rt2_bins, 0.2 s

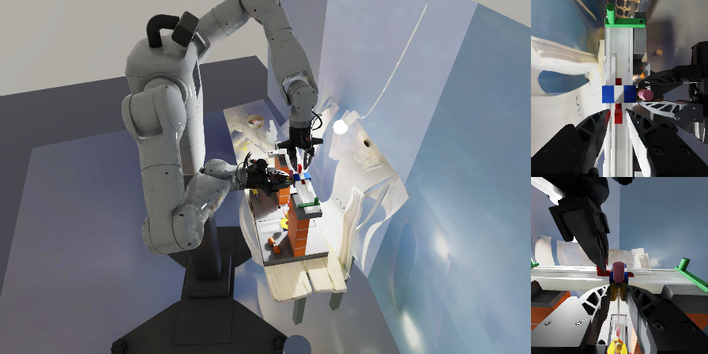R 345 -79 269, 95 21 -23, 21 -98 0, 22. L 385 -39 296, 4 -21 -98, -98 -19 0, 24. Camera 272 -894 1058, -1 73 -69, 100 1 0

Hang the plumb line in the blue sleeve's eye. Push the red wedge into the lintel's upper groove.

0 128 128 128 128 128 128 255 128 128 129 128 128 128 177
